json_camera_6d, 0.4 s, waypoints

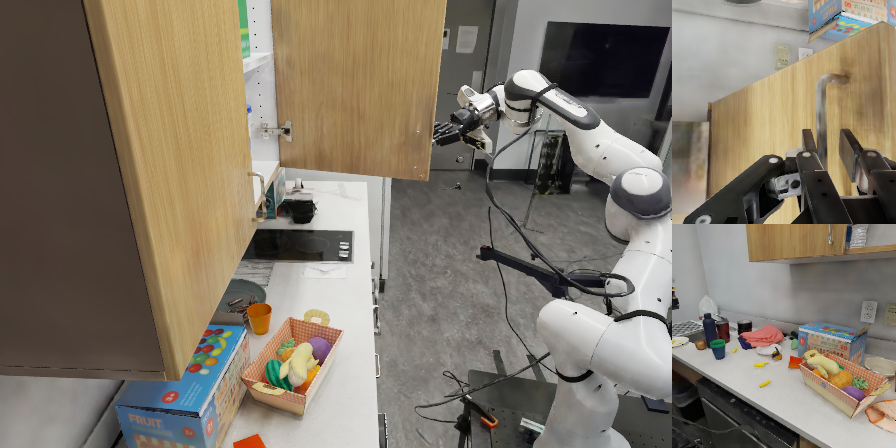R 253 -229 1258, -87 49 -5, 28 41 -87, 23. Camera 925, 0 -90 -43
{"arm": {"position": [0.253, -0.229, 1.258], "rotation": [0.405, 0.768, 0.496, 0.283, 0.411, -0.867], "gripper": 0.023}}

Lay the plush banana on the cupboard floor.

{"arm": {"position": [0.338, -0.233, 1.223], "rotation": [0.419, 0.762, 0.494, 0.280, 0.409, -0.868], "gripper": 0.024}}
